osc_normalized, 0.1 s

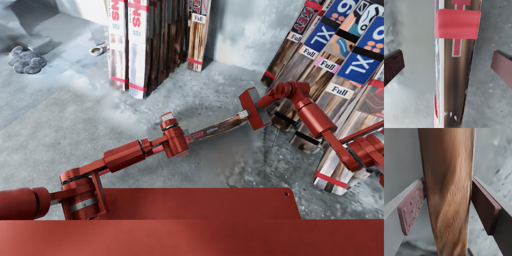R 666 -230 97, 33 23 -92, 85 36 39, 44. L 546 62 98, 40 0 -92, -84 -39 -37, 94. Base. Camera 114 -2 787, 59 0 -81, 0 -100 0

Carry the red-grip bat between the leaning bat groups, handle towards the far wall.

[0.000, 0.000, 0.000, 0.000, 0.000, 0.000, 1.00, -0.011, 0.004, -0.029, 0.002, 0.005, 0.005, -0.16, 0.000, 0.000, 0.000]
